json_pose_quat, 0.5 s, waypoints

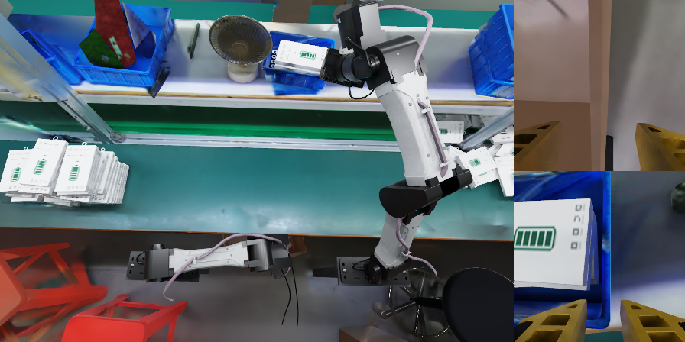R 469 -143 312, 64 3 -76, -12 -98 -15, 21. L 52 0 -387, 7 -7 -100, -98 -17 -6, 47. Camera -15 51 823, 37 -1 -93, 2 -100 2
{"right": {"position": [0.469, -0.143, 0.312], "rotation": [0.047, -0.935, 0.083, -0.340], "gripper": 0.021}, "left": {"position": [0.052, 0.000, -0.387], "rotation": [0.005, 0.765, -0.642, 0.049], "gripper": 0.047}}

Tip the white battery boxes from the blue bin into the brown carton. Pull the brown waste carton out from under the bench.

{"right": {"position": [0.481, -0.145, 0.300], "rotation": [0.040, -0.934, 0.090, -0.344], "gripper": 0.016}, "left": {"position": [0.054, -0.004, -0.411], "rotation": [0.001, 0.763, -0.645, 0.053], "gripper": 0.036}}
